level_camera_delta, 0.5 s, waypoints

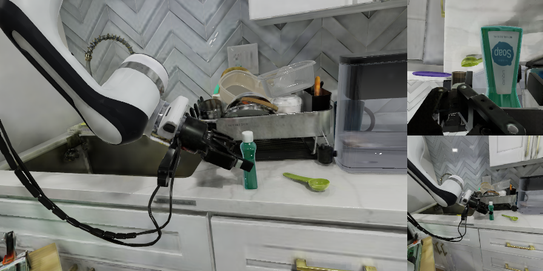R 73 241 521, 87 50 -7, 8 0 100, 69. Camera 306, -4 32 95, 99 11 0

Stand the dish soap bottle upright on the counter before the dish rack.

R450475502500500500519
